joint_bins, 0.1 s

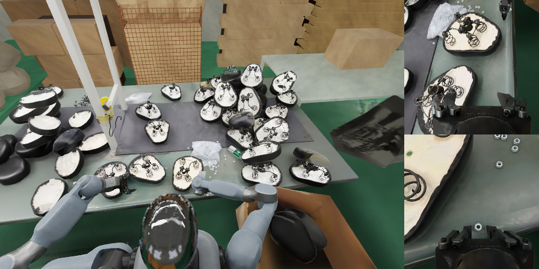R joints 8 56 -63 98 137 -8 73, 499 -103 12, 31 -6 -95, -18 -98 0, 26. L joints 90 -7 -62 -117 -22 20 52, 454 294 235, 49 -40 -77, -87 -19 -46, 76. Camera -128 -61 1224, 70 -4 -71, -3 -100 2

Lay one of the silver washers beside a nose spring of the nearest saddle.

128 128 128 128 128 128 128 53 128 128 128 128 128 128 128 185
